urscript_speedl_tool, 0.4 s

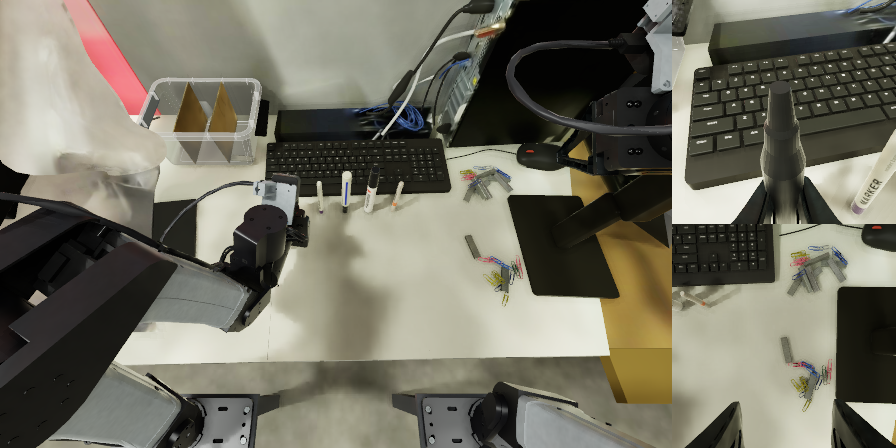R 276 256 223, -1 89 46, 100 0 2, 44. L -85 501 315, 14 36 92, 99 1 -15, 14. Camera 572, 0 88 47, 100 0 0

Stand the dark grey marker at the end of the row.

speedl(in_tool([0.000, 0.000, 0.000, 0.00, 0.00, 0.00]), a=5) # right
rq_move(140) # right
speedl(in_tool([0.000, -0.001, 0.000, 0.00, 0.00, 0.00]), a=5) # left
rq_move(234) # left
